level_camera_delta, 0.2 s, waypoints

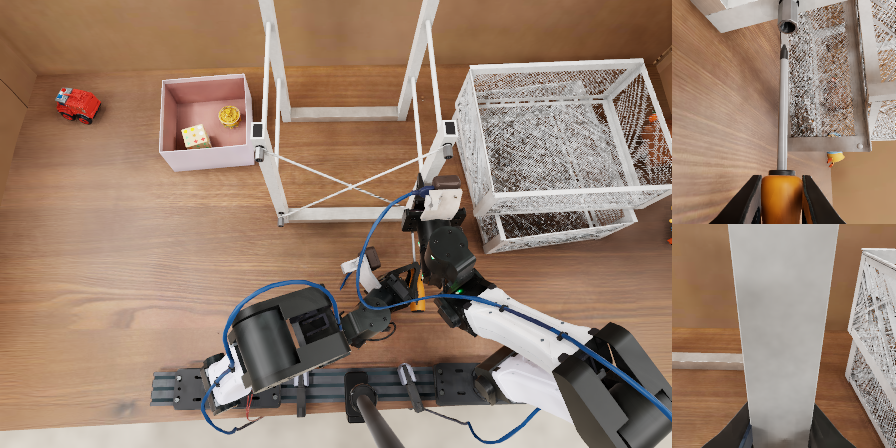R 169 703 335, -2 13 99, 100 -1 2, 21. L 156 826 198, 67 25 70, 33 -94 2, 20. Camera 893, 0 94 34, 100 0 0

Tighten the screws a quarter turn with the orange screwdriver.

R499500490501498500489 L500500500500500500480
